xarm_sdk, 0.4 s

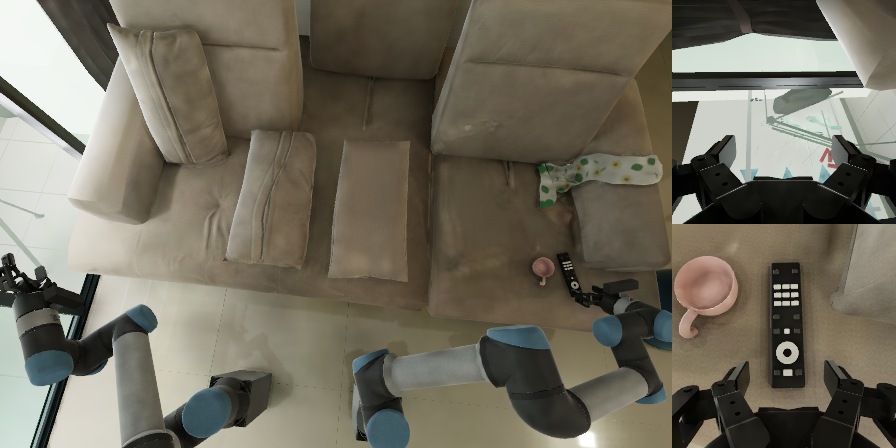R 468 -917 52, 45 13 -88, 27 -96 0, 66. L 319 681 438, 78 61 -13, -10 -8 -99, 85. Camera 198 -88 1300, 32 3 -95, 10 -100 0
right.set_servo_cartesian([468.4, -916.7, 52.5, -179.8, -28.1, 15.3])
right.set_gripper_position(664)
left.set_servo_cartesian([319.0, 681.0, 438.1, -97.5, 0.2, -51.8])
left.set_gripper_position(849)

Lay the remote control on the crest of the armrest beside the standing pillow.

right.set_servo_cartesian([482.2, -912.9, 30.8, -179.7, -28.1, 15.6])
right.set_gripper_position(666)
left.set_servo_cartesian([319.0, 680.8, 438.1, -97.5, 0.1, -51.7])
left.set_gripper_position(850)
